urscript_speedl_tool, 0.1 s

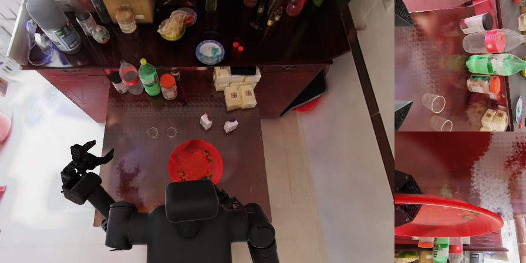R 64 1259 137, -58 38 72, -24 -92 30, 10. L -456 1125 302, 33 58 74, 92 -3 -39, 103. Camera 1357, 1 95 32, 100 -1 0

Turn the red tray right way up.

speedl(in_tool([0.012, -0.119, 0.081, 0.29, -0.01, -0.01]), a=5) # right
rq_move(255) # right
speedl(in_tool([0.000, 0.000, 0.000, 0.00, 0.00, 0.00]), a=5) # left
rq_move(0) # left
